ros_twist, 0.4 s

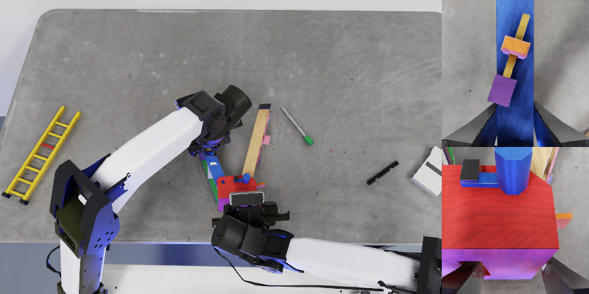R 222 -41 67, 71 6 -70, 8 -100 0, 41. L 355 61 111, 28 12 -95, 39 -92 -1, 26. Camera 13 15 839, 41 1 -91, 2 -100 0

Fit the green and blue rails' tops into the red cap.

right_twist: {linear: {x: 0.001, y: -0.001, z: 0.000}, angular: {x: 0.00, y: 0.00, z: 0.00}}
right_gripper: {position: 0.000}
left_twist: {linear: {x: 0.001, y: 0.002, z: 0.001}, angular: {x: -0.05, y: -0.04, z: -0.01}}
left_gripper: {position: 0.000}
